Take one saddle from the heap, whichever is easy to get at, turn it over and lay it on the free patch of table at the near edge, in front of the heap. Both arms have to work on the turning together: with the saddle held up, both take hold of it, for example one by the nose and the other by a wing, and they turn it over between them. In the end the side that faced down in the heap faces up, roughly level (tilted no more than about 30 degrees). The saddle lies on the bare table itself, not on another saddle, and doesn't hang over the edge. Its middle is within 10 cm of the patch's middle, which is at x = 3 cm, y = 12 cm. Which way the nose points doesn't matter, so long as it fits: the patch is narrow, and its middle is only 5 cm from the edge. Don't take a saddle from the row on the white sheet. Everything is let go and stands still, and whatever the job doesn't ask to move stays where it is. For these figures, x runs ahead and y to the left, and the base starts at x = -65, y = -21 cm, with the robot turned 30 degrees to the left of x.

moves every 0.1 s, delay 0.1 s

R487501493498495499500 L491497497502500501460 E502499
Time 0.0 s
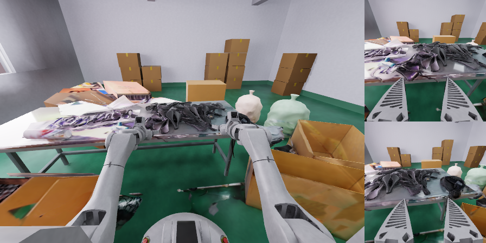C527 R565609441502542591600499498119e553592283 L444616437499545589600499501119e435592279 E500527

R473503485497490498500 L482494494504500502460
R467505480496488498500 L476494492505500503470
R481506486497493498500 L485497494503500502500
R482505487497493498500 L485497494502499502500
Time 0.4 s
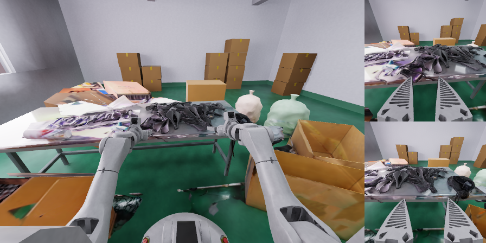C527 R555609436492545589599497510119e557593281 L437614434498540591600502501071e432594274 E500527

R473506483497490498500 L482494493504500503500
R468507480496489498500 L477493492505500503500
R481506487497493498500 L484497494503500502500
R481505487497493498500 L485496494503500502500
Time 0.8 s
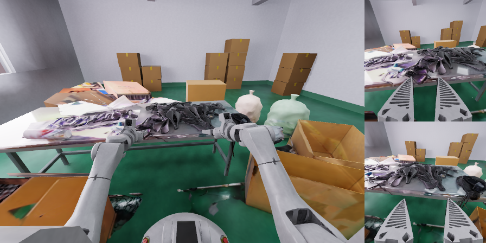C527 R545611430482549585597495523119e560594280 L431612432496536593600505502071e429595269 E500527

R473506483497490498500 L482494493504500502500
R467506481496488498500 L478493492504499503500
R482505488497493498500 L487496494503500502500
R482503489498493498500 L486496494503500502500
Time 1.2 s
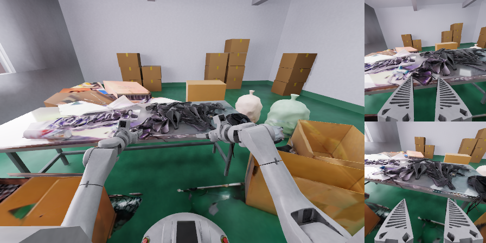C527 R535613424473553580593494535119e564594280 L424610429495531595600508503071e426595264 E500527

R473504485497490498500 L481494493504500502500
R468505482497488498500 L478493492505500503500
R482501490498493499500 L487496494503500502500
R482503489498493498500 L487497494502500502500
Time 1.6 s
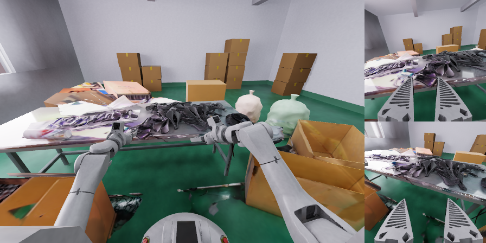C527 R525615418464557574588494547119e567593281 L417608427493526596599512504071e423596260 E500527

R474505485497491498500 L483494493504500502500
R469506482497489498500 L478493492505500503500
R482502490498493498500 L487498494
R482504490498493498500 L486498494502500501500
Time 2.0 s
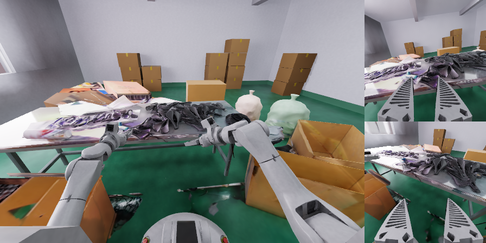C527 R515617412457560567581494558119e570592282 L410605424492521597599515504071e420595256 E500527

R475507485497490498500 L482495493504500502500
R470509482496489498500 L478495492505500503500
R483504491498494499500 L487499494
R482505491498493499500 L487498494502500501500
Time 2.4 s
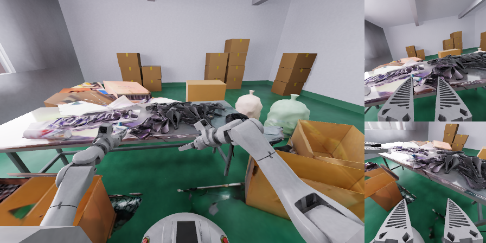C527 R506620407451563560574494567119e572591284 L404603422492516598598517505071e418595252 E500527

R475509486497490498500e509492510 L482495493503500502500
R470509484497489497500 L478494492504500503500
R486503494499494498500 L487498494503500502500
R483503493499493499500 L487498494503500502500
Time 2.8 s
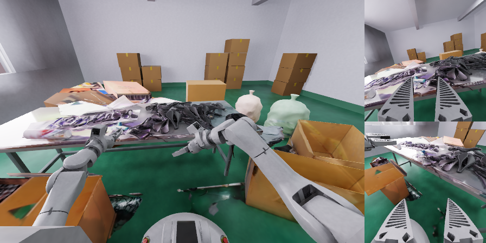C527 R496624401446567551565496575119e573589288 L397601420491511599598520506071e416594249 E500527

R475509487498491498500 L482496493504500502500
R472510486497490498500 L479495492504500502500
R482504493499493499500 L486497495
R485502495499494500500 L489498496502500501500
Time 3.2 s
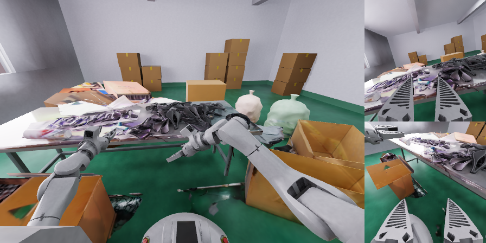C527 R487628395442570541556497583119e573587291 L390599417491506599597523508071e414594247 E500527

R485505493499495499500 L489497496502500502500
R486505494499495499500 L489498495502500502500
R487503495499496500500 L491498496
R490502497500497500500 L493499497502500500500
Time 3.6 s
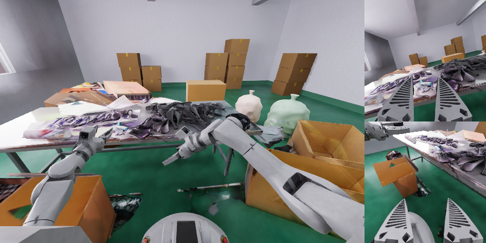C527 R482631392440572536550498587119e572585293 L386598416491503600597525508071e413593246 E500527

R491502496500497500500e502495506 L494499498
R493501497500497499500e503495506 L495500498
R497500501500498499500 L495499498501500501500
R496501500 L495498498
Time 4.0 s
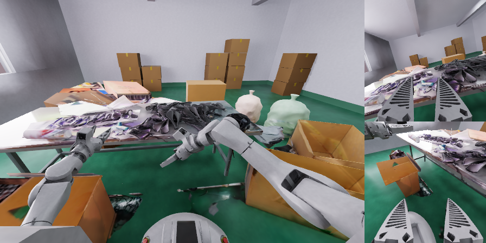C527 R479632390439572533547499588119e572584294 L384597415491501600596525509071e413593246 E500527

R494502498500498500500 L495499498
R495501498 L496499498
R497499500 L498500499
R499499501
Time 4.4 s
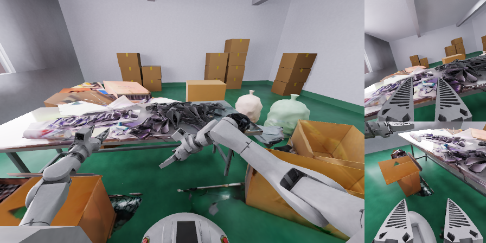C527 R477633389439572532546499589119e572584295 L383597414490501600596526509071e412592246 E500527

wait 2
B505498498
B510497497
B514496496
B519494496
B521493496
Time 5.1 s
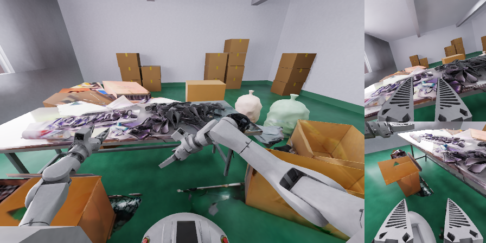C527 R477633390439572532545499589119e572584296 L383596415491501600596526509071e412592246 E500527

B522492496
B522492495
B522492495
B522492495
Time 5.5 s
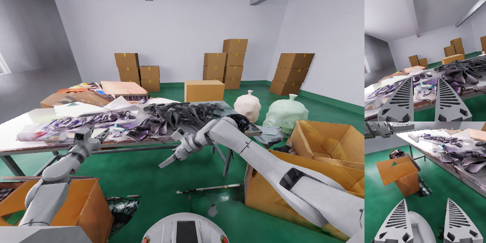C527 R478631392439572532546499589119e572583297 L385595417491501600596526508071e413591248 E500527

B522492495
B522492495
B522492495
B521492495
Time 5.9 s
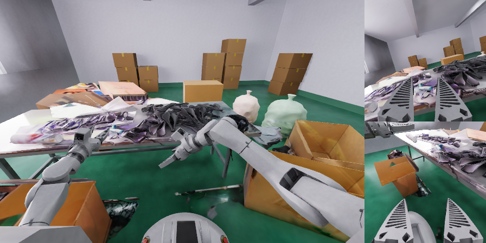C528 R475635390439572533546499589119e569586294 L382599416492501600596526508071e409595246 E500527

B521493495
B521493496
B522493496
B522492495
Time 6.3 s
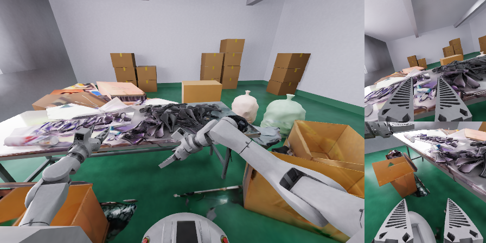C527 R477637396439572532546499589119e571588301 L383601421491501600596526509071e412597252 E500527

B522492495
B522492495
B522492495
B522492496
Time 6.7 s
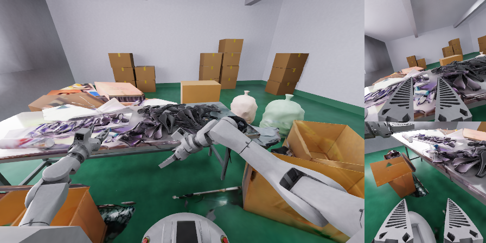C527 R475636393439572532546499589119e569587298 L381600419491501600596526508071e409596250 E500527

B522492495
B522492495
B522492495
B522493495
